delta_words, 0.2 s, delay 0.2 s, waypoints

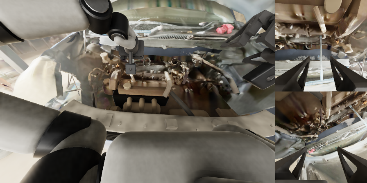R 306 97 262, -3 61 79, -88 -39 27, 89. L -24 189 421, 1 74 67, -100 0 2, 59. Base. Camera 158, 1 73 68, 100 -1 0

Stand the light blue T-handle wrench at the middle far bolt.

L left 2 down 2 tipaway 0 open 1 B500500500
